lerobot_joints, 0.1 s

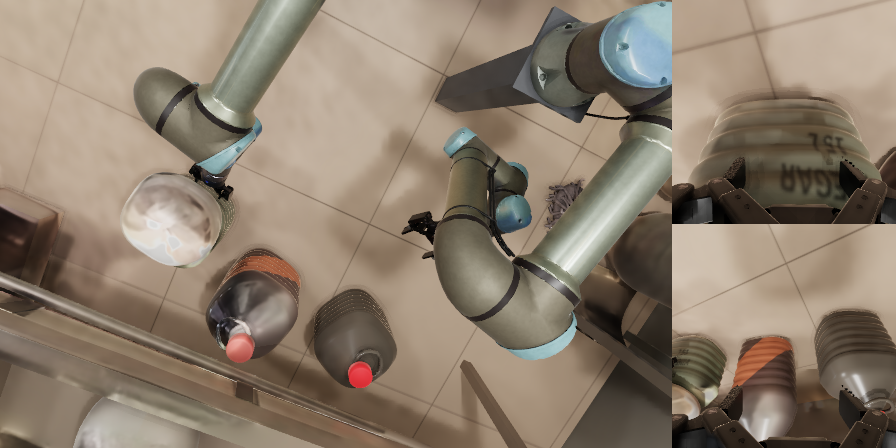R joints 256 -6 127 -255 -99 9, -479 -282 458, -62 30 -72, -43 -90 0, 88. L joints 256 23 66 -214 -90 0, -643 326 150, -55 13 -83, -23 -97 0, 87. Camera -314 85 1531, -18 -14 -97, 43 -90 5
{"right_j1.pos": 255.7, "right_j2.pos": -6.2, "right_j3.pos": 127.4, "right_j4.pos": -254.7, "right_j5.pos": -98.6, "right_j6.pos": 9.1, "right_grip.pos": 100, "left_j1.pos": 256.1, "left_j2.pos": 22.6, "left_j3.pos": 66.5, "left_j4.pos": -213.7, "left_j5.pos": -90.3, "left_j6.pos": 0.0, "left_grip.pos": 99}

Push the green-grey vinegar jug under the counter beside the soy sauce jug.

{"right_j1.pos": 255.7, "right_j2.pos": -6.2, "right_j3.pos": 127.4, "right_j4.pos": -254.7, "right_j5.pos": -98.6, "right_j6.pos": 9.1, "right_grip.pos": 100, "left_j1.pos": 256.0, "left_j2.pos": 25.4, "left_j3.pos": 63.8, "left_j4.pos": -215.4, "left_j5.pos": -90.2, "left_j6.pos": 0.0, "left_grip.pos": 99}
